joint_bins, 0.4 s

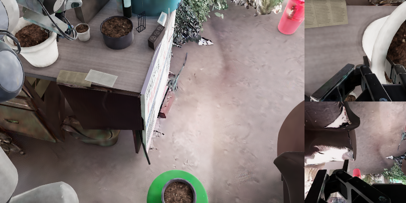R joints -3 -64 -8 -160 -3 126 -7, 348 -389 578, 49 0 -87, 1 100 1, 88. L joints 47 24 -25 -96 33 119 -2, 585 683 416, -6 33 -94, -17 93 34, 31. Camera 48 36 1111, 49 21 -84, 39 -92 0

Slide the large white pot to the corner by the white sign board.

128 128 128 128 128 128 128 254 129 128 128 127 127 129 129 43
